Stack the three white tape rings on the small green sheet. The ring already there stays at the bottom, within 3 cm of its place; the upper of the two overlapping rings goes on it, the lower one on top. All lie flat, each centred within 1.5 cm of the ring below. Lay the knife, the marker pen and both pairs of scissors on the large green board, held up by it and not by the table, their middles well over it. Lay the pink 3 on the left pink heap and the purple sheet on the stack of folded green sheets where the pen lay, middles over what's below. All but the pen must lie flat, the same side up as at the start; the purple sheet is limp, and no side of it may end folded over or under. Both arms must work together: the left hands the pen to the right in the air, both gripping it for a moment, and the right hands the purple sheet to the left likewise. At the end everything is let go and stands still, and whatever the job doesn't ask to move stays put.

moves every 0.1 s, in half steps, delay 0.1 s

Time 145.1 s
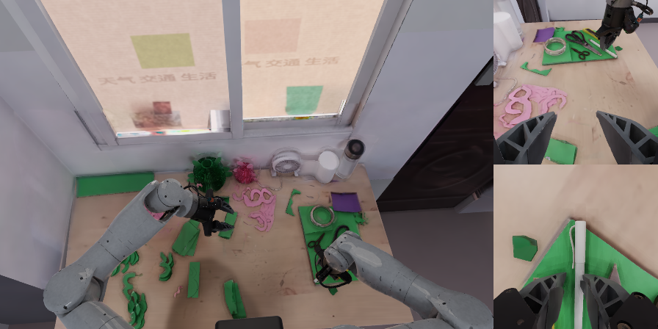C561 R570810317500600499435500576021e620714265 L488766347571571500500500400044e394720284

R500472506
R500476506
R498480506
R498482506
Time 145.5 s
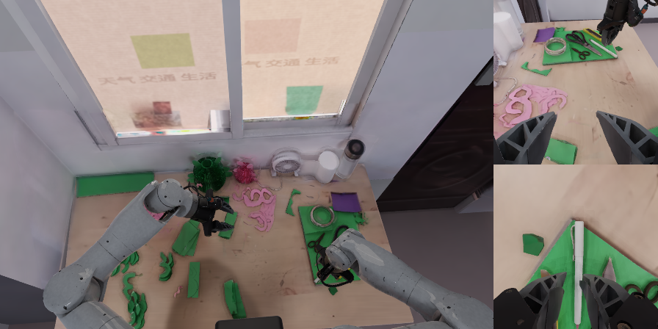C561 R570805317500600500435500576021e620712263 L488766347571571500500500400044e394720284

R500486504
R500486504
R500486504
R500486504
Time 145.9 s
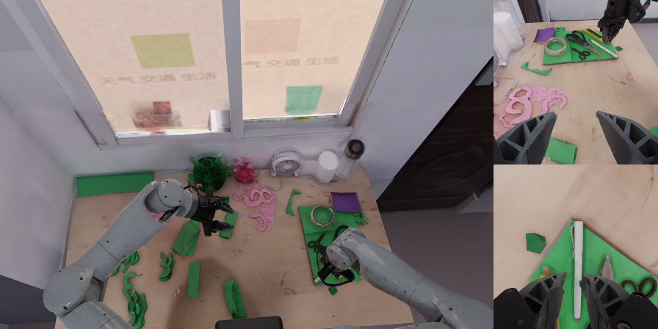C561 R570803317500600500435500576021e620712263 L488766347571571500500500400044e394720284

R500490504
R498494504
R498496504
R500496504
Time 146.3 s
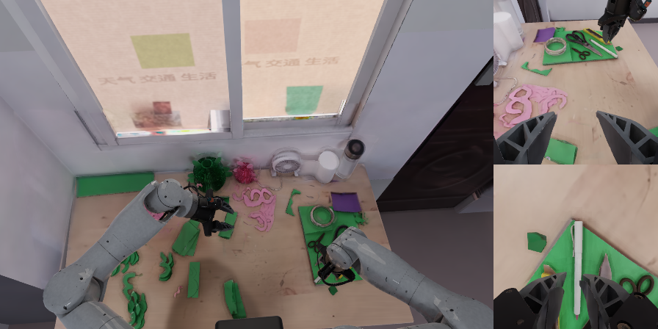C561 R570801317500600500435500576021e620711263 L488766347571571500501500400044e394720284

R500496504
R500496504
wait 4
R509500513498508502510
R517500527496518504510
R530502544496528506506
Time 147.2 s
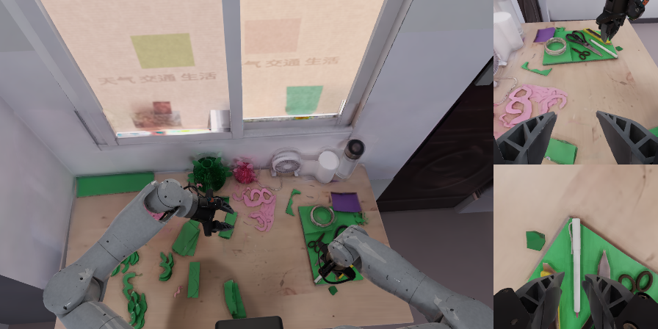C561 R571801319499600499439500579027e620711263 L488766347571571500501500400044e394720284

R535502552496536508500
R541502560498538508500
R541500562497538510500
R541502560497538510500
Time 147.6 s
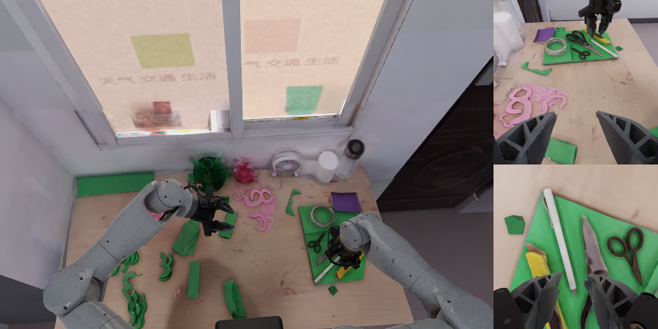C561 R578801329492600496460500592031e619712266 L488766347571571500501500400044e394720284

R541502560497538510500
R537502554497538510500
R537502554500538508500
R533502550501538510500
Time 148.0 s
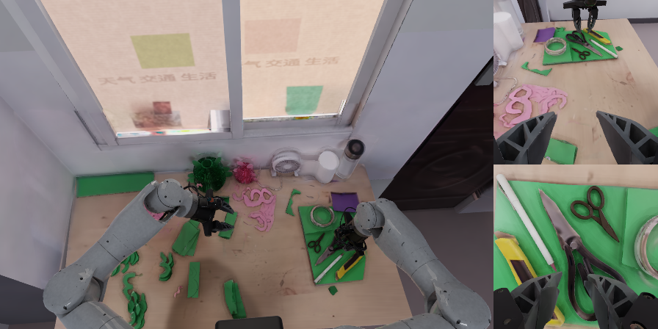C561 R585802340483598497487501599031e618714270 L488766347571571500501500400044e394720284

R532502546501538510500
R532504540499538510500
R528504538501538510500
R526504535501538510500
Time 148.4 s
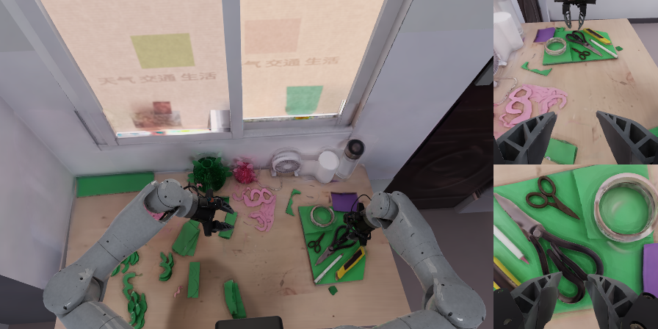C561 R591801349475597504515500599031e617715273 L488766347571571500501500400044e394720284

R524504533501538510500
R524504531504538508500
R523504527504536508500
R523506523504536508500
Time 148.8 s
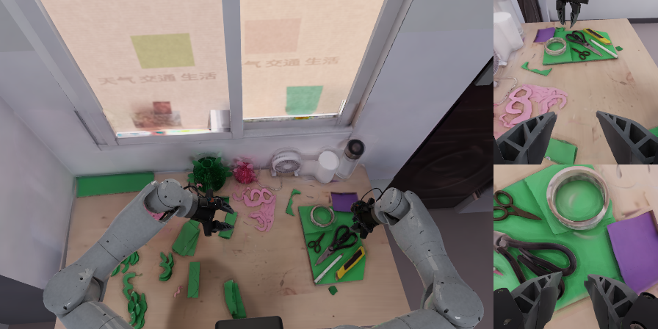C561 R596801357470594514542500591031e617716273 L488766347571571500501500400044e394720284

R523506523506538508500
R521504521506538508500
R521504519506536506500
R519506517506536506500e505510482
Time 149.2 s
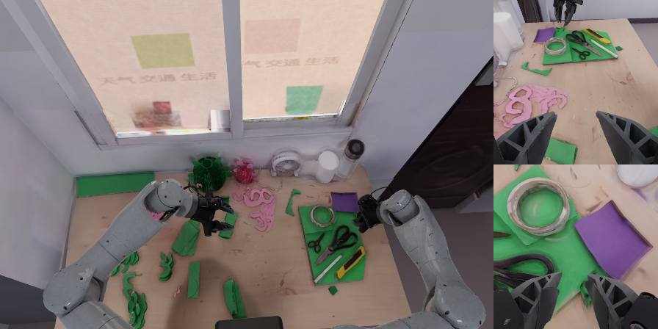C561 R599801362469591527565500576031e617717271 L488766347571571500501500400044e394720284

R515506515506536506500e505510480
R513508511508536506500
R513508511508536506500
R514508509506536504500
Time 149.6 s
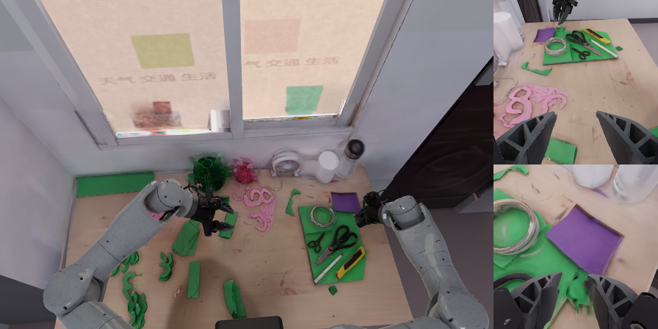C561 R603801367474587541584500555031e618717267 L488766347571571500501500400044e394720284

R514506509508536504500
R512504507508534504500
R510506505508532502500
R504506502504520500500
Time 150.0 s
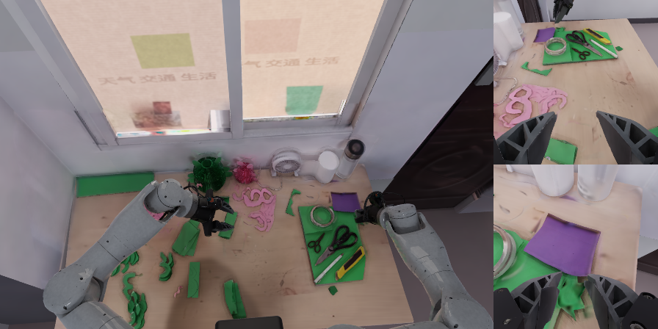C561 R606801370483583553595500530031e619716264 L488766347571571500501500400044e394720284

R504506500502518500500
R506502506506524500500
R504504504506522500500
R504506502504518500500
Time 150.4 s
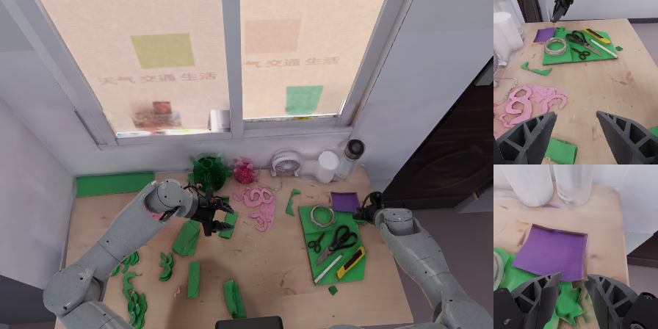C561 R607801372492581559599500513031e620716263 L488766347571571500501500400044e394720284

R506504504504516500500
R504504504504512500500
R500504500
R498504498
